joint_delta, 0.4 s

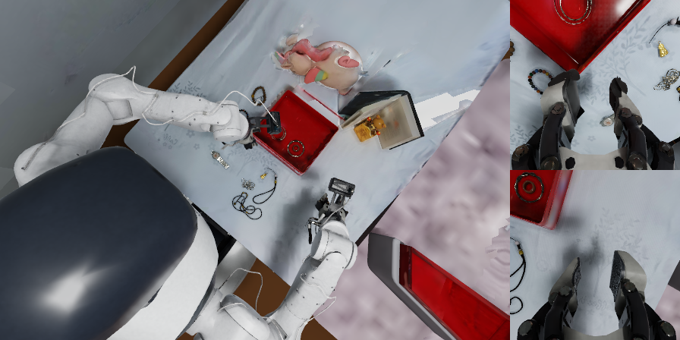R joints -91 -57 97 -122 -52 -7 74, 408 -291 153, 57 21 -79, 35 -94 0, 36. L joints 32 -62 -19 -99 36 19 -74, 408 44 113, 23 -20 -95, -69 -72 -1, 32. Camera 226 -116 1102, 10 8 -99, 64 -77 0

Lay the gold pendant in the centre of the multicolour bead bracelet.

R500500500500500500500499 L548395557493586711508501
